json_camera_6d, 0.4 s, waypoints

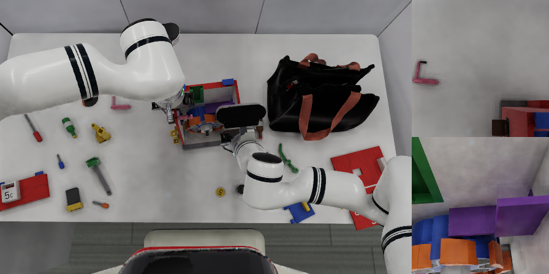R 78 -17 815, -6 -25 97, 99 -12 3, 6. L -70 -69 685, -1 8 100, 99 -12 2, 6. Camera 866, 0 -25 -97
{"right": {"position": [0.078, -0.017, 0.815], "rotation": [-0.108, -0.960, -0.260, 0.992, -0.119, 0.030], "gripper": 0.006}, "left": {"position": [-0.070, -0.069, 0.685], "rotation": [-0.123, -0.989, 0.079, 0.992, -0.122, 0.025], "gripper": 0.006}}

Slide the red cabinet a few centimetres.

{"right": {"position": [0.063, -0.010, 0.813], "rotation": [-0.076, -0.963, -0.259, 0.996, -0.084, 0.019], "gripper": 0.000}, "left": {"position": [-0.083, -0.068, 0.684], "rotation": [-0.091, -0.992, 0.086, 0.996, -0.089, 0.023], "gripper": 0.000}}
